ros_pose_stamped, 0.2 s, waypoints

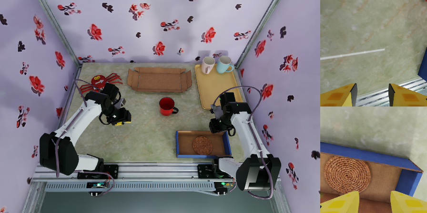R 183 -299 123, 9 2 -100, 20 -98 -1, 33. L 218 165 138, 2 -41 -91, 5 -91 41, 34. Camera -174 2 949, 51 -1 -86, -1 -100 1
right_pose: {position: {x: 0.1829, y: -0.2993, z: 0.1232}, orientation: {x: -0.994, y: -0.099, z: -0.045, w: 0.007}}
right_gripper: {position: 0.0329}
left_pose: {position: {x: 0.2184, y: 0.1653, z: 0.1376}, orientation: {x: 0.977, y: 0.025, z: 0.002, w: 0.211}}
left_gripper: {position: 0.0337}

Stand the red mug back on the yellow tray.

right_pose: {position: {x: 0.2254, y: -0.2600, z: 0.1406}, orientation: {x: -0.985, y: -0.115, z: -0.121, w: 0.037}}
right_gripper: {position: 0.0341}
left_pose: {position: {x: 0.2185, y: 0.1656, z: 0.1378}, orientation: {x: 0.977, y: 0.025, z: 0.003, w: 0.210}}
left_gripper: {position: 0.0344}
